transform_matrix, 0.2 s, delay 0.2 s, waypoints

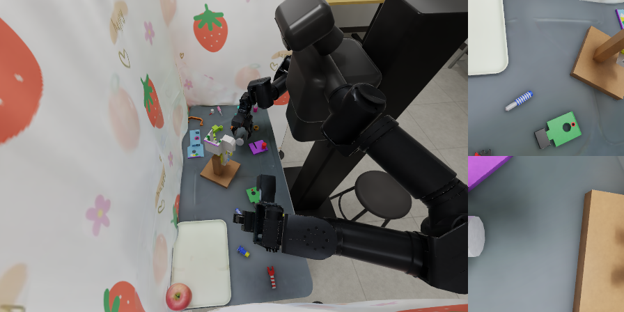R 211 -155 62, 11 24 -96, 89 -45 -1, 62. L 259 349 255, 20 -40 -89, -96 11 -26, 59. Camera 323 575 956, -5 -56 -83, -100 10 0
right matrix: 0.436 0.893 0.114 0.211 0.860 -0.451 0.240 -0.155 0.266 -0.007 -0.964 0.062; gripper: 0.062
left matrix: -0.200 -0.960 0.195 0.259 -0.909 0.107 -0.403 0.349 0.366 -0.258 -0.894 0.255; gripper: 0.059

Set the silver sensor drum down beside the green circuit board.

right matrix: 0.432 0.896 0.100 0.218 0.870 -0.443 0.217 -0.154 0.239 -0.007 -0.971 0.054
left matrix: -0.199 -0.960 0.197 0.260 -0.910 0.106 -0.402 0.349 0.365 -0.259 -0.894 0.255
